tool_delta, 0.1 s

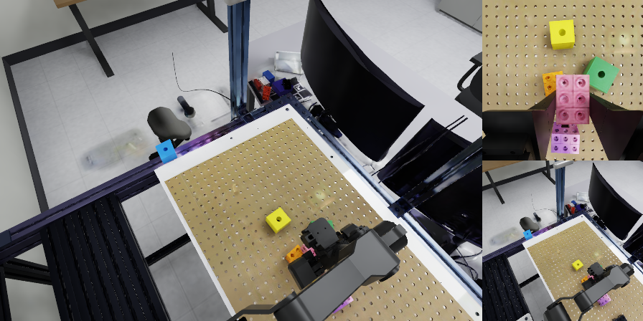R 181 673 133, -17 95 28, 86 0 51, 36. Camera 754, 0 86 51, 100 0 0

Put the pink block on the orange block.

R510475500504502485464
